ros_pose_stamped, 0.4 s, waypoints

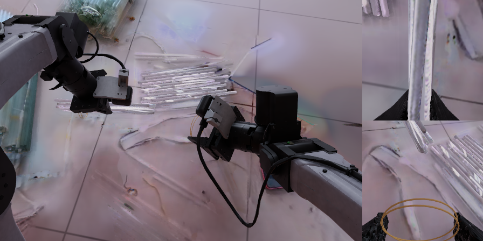R 330 -66 88, 41 71 -57, 89 -46 7, 61. L 402 158 53, -5 -25 -97, -100 6 3, 14. Camera 122 -7 581, 42 -3 -91, -3 -100 2
right_pose: {position: {x: 0.3299, y: -0.0658, z: 0.0880}, orientation: {x: -0.748, y: -0.475, z: -0.412, w: 0.213}}
right_gripper: {position: 0.0606}
left_pose: {position: {x: 0.4015, y: 0.1577, z: 0.0530}, orientation: {x: 0.681, y: -0.721, z: 0.076, w: 0.105}}
left_gripper: {position: 0.0142}

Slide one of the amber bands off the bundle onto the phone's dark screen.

right_pose: {position: {x: 0.2956, y: -0.1241, z: 0.0758}, orientation: {x: -0.774, y: -0.538, z: -0.280, w: 0.181}}
right_gripper: {position: 0.0541}
left_pose: {position: {x: 0.4011, y: 0.1482, z: 0.0661}, orientation: {x: 0.779, y: -0.614, z: 0.097, w: 0.082}}
left_gripper: {position: 0.0124}
